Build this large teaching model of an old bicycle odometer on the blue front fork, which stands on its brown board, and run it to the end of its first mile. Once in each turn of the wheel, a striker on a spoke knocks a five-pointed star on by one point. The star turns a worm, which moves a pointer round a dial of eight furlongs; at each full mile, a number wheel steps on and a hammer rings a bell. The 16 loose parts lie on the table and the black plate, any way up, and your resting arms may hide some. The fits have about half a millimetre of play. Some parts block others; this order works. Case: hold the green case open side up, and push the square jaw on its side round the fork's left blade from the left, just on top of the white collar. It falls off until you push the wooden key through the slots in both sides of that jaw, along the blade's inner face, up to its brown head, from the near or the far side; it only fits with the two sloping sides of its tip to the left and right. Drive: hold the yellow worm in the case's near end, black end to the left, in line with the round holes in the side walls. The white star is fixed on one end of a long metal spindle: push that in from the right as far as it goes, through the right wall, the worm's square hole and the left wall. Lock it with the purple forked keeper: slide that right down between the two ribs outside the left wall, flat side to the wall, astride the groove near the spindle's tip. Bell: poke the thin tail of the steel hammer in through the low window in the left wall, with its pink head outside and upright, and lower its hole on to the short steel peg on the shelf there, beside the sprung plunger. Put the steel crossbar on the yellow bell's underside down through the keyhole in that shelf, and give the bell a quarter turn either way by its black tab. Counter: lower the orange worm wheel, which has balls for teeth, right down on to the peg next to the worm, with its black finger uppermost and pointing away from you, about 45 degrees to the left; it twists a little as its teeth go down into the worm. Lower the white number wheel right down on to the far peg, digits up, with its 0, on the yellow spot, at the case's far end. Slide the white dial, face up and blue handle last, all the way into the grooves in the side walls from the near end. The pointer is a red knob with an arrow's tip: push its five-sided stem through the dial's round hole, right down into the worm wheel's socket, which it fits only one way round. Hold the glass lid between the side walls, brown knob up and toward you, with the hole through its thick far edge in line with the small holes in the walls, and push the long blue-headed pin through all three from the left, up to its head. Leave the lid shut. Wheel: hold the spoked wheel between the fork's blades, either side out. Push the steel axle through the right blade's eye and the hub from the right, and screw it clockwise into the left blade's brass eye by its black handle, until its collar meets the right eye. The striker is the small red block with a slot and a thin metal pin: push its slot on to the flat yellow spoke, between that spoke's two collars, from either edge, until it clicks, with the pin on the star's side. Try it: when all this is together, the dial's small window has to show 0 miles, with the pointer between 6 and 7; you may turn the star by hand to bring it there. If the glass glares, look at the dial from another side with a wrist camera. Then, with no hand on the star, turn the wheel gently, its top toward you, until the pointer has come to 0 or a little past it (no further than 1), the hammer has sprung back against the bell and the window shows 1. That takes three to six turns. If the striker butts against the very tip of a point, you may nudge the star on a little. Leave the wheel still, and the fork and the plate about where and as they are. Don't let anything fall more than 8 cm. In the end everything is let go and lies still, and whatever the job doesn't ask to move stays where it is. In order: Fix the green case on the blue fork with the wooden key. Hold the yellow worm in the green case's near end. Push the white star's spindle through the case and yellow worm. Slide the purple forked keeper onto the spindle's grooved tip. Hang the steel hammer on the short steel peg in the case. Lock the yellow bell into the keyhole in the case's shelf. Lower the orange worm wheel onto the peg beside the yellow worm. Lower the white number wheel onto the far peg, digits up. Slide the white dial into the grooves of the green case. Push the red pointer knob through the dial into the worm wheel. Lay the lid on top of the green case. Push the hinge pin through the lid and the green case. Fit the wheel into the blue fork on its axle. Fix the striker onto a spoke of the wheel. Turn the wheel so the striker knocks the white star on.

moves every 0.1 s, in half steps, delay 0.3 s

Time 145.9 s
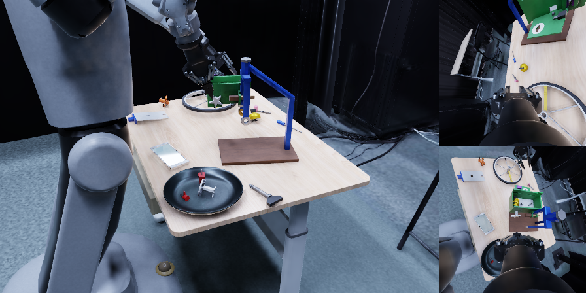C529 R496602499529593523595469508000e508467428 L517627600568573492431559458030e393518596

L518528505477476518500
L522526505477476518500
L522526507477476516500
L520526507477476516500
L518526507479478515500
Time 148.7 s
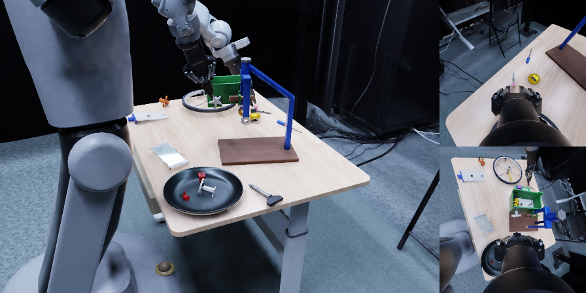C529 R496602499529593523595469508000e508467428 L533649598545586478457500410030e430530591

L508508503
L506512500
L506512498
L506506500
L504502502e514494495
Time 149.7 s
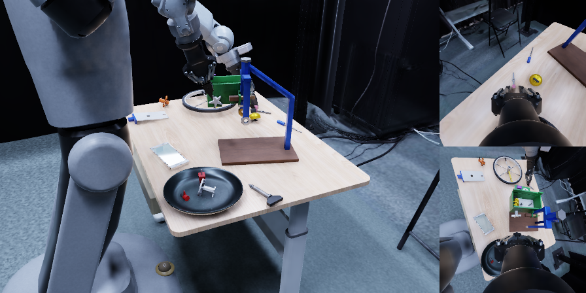C529 R496602499529593523595469508000e508467428 L535653596545586478457499410025e436530588

L500498502500500500488
L500498502500500500488
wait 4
L500468500
L500436500
L493414486500510498490
L478416471500520500490
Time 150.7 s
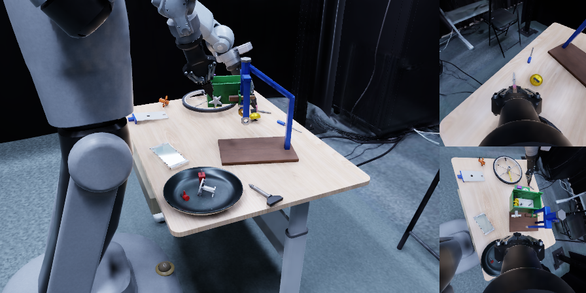C529 R496602499529593523595469508000e508467428 L535652597545586478457499410012e436529588

L465416458500526500490
L461414450500530498490
L456414447498534500490
L456414447498534500490e464442502
L461418448500534498490
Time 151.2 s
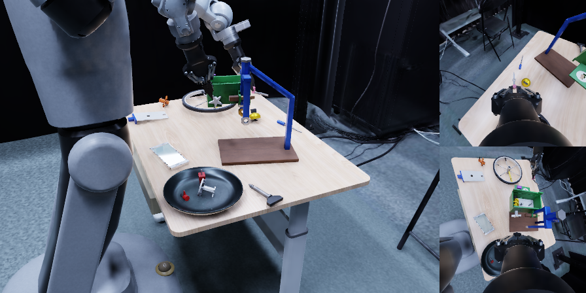C529 R496602499529593523595469508000e508467428 L531630593542586472444501417012e427515592

L454428447500536498490
L452450445498536500490
L454468447498536500490
L452490447500536500490
L453502449500536498490
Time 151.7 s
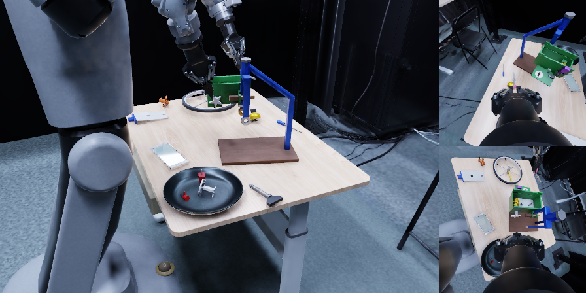C529 R496602499529593523595469508000e508467428 L519609580532586460421501439012e417503593

L455510451498534498490
L463512458498528500490
L472512466500522500490
L483510479500512500490
L485508481500510500490
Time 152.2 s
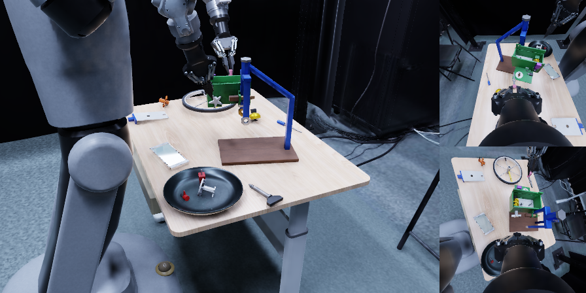C529 R496602499529593523595469508000e508467428 L508607568518586452406501466012e415501592

L483510481500512500490
L483508481498512500490
L485508485498510502490
L487508487500510502490
L489506487500508500490
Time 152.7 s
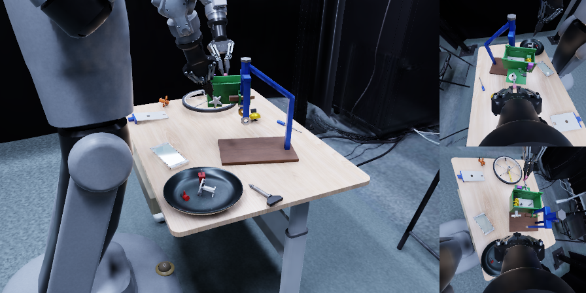C529 R496602499529593523595469508000e508467428 L504609563513586450403502478012e415501592

L489506487500508500490
L489506487500508500490
L491506489500506500490
L493504492
L496502494
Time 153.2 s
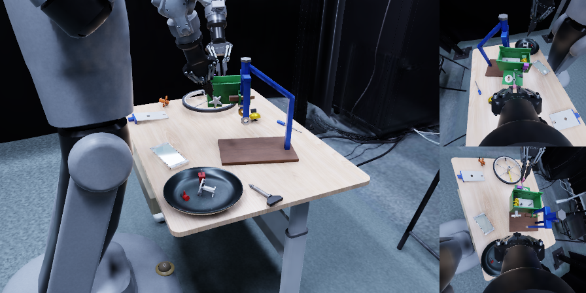C529 R496602499529593523595469508000e508467428 L501610561509586449401502485012e416501592

L498502496
L498502496
L498502498
L498502498
L498502498
L498502498
L498502498
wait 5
L500502494
L497504488498500502490
L497502486
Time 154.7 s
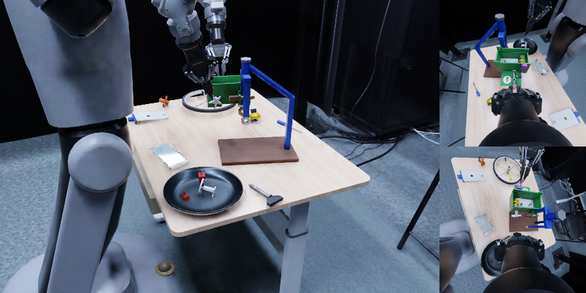C529 R496602499529593523595469508000e508467428 L500611559508586449401501487012e416501592

L501500488
L501498492
L503498490
L503498488
L503498490
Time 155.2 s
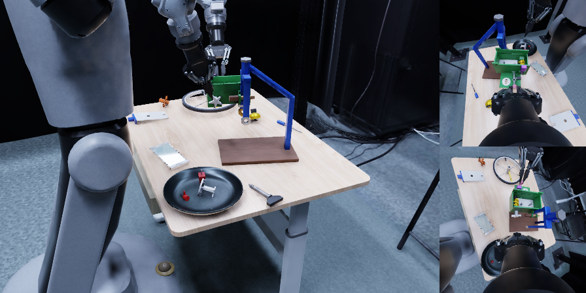C529 R496602499529593523595469508000e508467428 L500611557507585448401500487012e417501592

L501498490
L503498488
L503498490
L503498492
L503498490
